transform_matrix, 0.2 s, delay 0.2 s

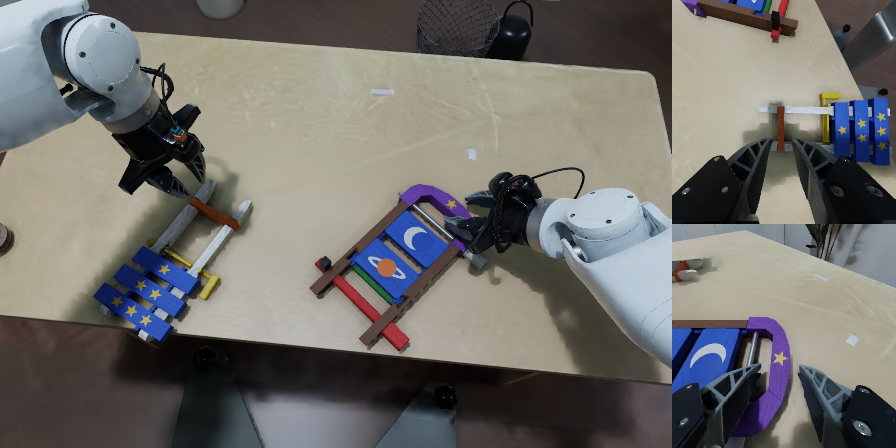R 554 -208 32, 41 57 -71, 81 -59 -1, 43. L 491 207 109, -9 -24 -97, -94 35 0, 22. Camera 181 -62 745, 41 7 -91, 17 -99 0
right matrix: 0.420 0.809 0.411 0.554 0.570 -0.587 0.574 -0.208 0.706 -0.007 -0.708 0.032; gripper: 0.043
left matrix: -0.339 -0.937 -0.089 0.491 -0.904 0.350 -0.243 0.207 0.259 -0.002 -0.966 0.109; gripper: 0.022

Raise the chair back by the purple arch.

right matrix: 0.421 0.807 0.414 0.561 0.568 -0.591 0.573 -0.201 0.707 -0.006 -0.708 0.022; gripper: 0.044
left gripper: 0.023
